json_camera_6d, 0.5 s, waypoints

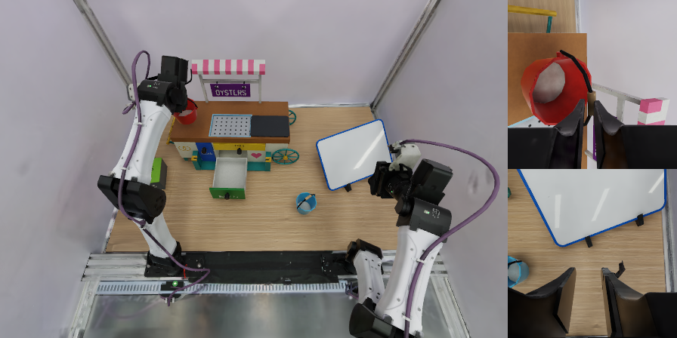R 375 33 701, 2 -42 91, 100 -2 -3, 31. L -256 -240 770, -46 -26 85, 0 -96 -29, 9. Camera 863, -2 -51 -86
{"right": {"position": [0.375, 0.033, 0.701], "rotation": [-0.029, -0.908, -0.417, 0.999, -0.020, -0.027], "gripper": 0.031}, "left": {"position": [-0.256, -0.240, 0.770], "rotation": [-0.888, 0.136, -0.440, -0.002, -0.956, -0.292], "gripper": 0.009}}

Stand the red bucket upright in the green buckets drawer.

{"right": {"position": [0.375, 0.033, 0.701], "rotation": [-0.029, -0.909, -0.417, 0.999, -0.020, -0.026], "gripper": 0.031}, "left": {"position": [-0.256, -0.239, 0.769], "rotation": [-0.886, 0.116, -0.450, 0.005, -0.966, -0.257], "gripper": 0.000}}
